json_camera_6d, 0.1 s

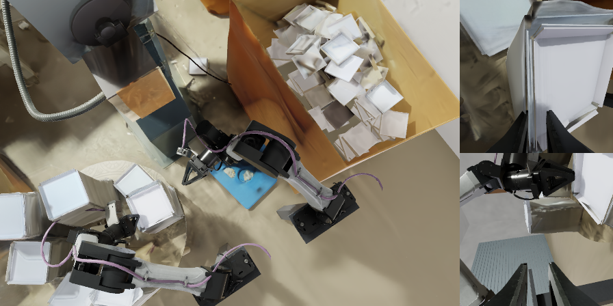R -143 94 1069, -67 74 3, 14 9 99, 18. L -343 234 1171, 37 -30 88, 82 -34 -46, 16. Camera 1319, 0 -19 -98
{"right": {"position": [-0.143, 0.094, 1.069], "rotation": [-0.725, -0.668, 0.166, 0.142, 0.090, 0.986], "gripper": 0.018}, "left": {"position": [-0.343, 0.234, 1.171], "rotation": [-0.434, -0.892, -0.122, 0.821, -0.337, -0.460], "gripper": 0.016}}

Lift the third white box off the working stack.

{"right": {"position": [-0.143, 0.094, 1.069], "rotation": [-0.725, -0.668, 0.165, 0.142, 0.089, 0.986], "gripper": 0.018}, "left": {"position": [-0.341, 0.234, 1.170], "rotation": [-0.451, -0.886, -0.106, 0.813, -0.358, -0.460], "gripper": 0.016}}
